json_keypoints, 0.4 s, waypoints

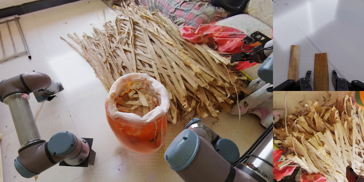R 379 -442 745, 51 1 -86, -4 100 -1, 88. L 634 868 18, 49 -6 -87, -13 -99 0, 43. Camera -150 50 1265, 53 0 -85, 5 -100 2
{"right": {"points": [318.0, -443.3, 848.0, 381.0, -496.1, 745.4, 376.9, -388.6, 743.9]}, "left": {"points": [575.4, 875.8, 122.4, 630.4, 836.6, 18.2, 638.5, 899.5, 18.1]}}

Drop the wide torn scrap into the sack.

{"left": {"points": [575.5, 875.6, 117.9, 630.4, 836.7, 13.6, 638.4, 899.3, 13.6]}}
